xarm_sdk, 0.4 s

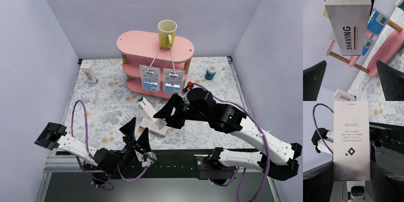R 112 -5 334, 33 80 -50, -14 -49 -86, 55. L 98 75 289, 76 -60 23, -12 -49 -86, 90. Camera -172 16 949, 51 2 -86, 0 -100 -2
right.set_servo_cartesian([112.1, -5.2, 333.9, -120.3, -2.9, -20.6])
right.set_gripper_position(516)
left.set_servo_cartesian([97.8, 75.4, 289.5, -75.0, -26.7, -135.1])
left.set_gripper_position(840)

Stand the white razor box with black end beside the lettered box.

right.set_servo_cartesian([112.1, -5.2, 334.2, -120.3, -2.9, -20.6])
right.set_gripper_position(416)
left.set_servo_cartesian([114.9, 46.7, 294.2, -75.7, -26.1, -138.1])
left.set_gripper_position(848)
